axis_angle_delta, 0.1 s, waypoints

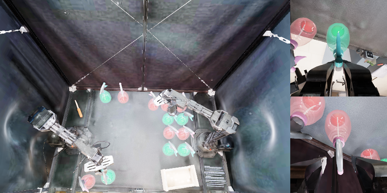R 266 -108 206, 31 26 -91, -60 80 3, 42. L -217 213 202, -35 -11 -93, 32 -95 -1, 10. Camera -229 8 1245, 44 -2 -90, 2 -100 3

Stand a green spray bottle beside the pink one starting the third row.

right position: -7.9 2.7 3.6; rotation: -0.68 0.37 0.63 6.4; gripper: 4.2
left position: 7.5 -4.3 1.4; rotation: 0.22 -0.20 0.95 8.8; gripper: 0.0
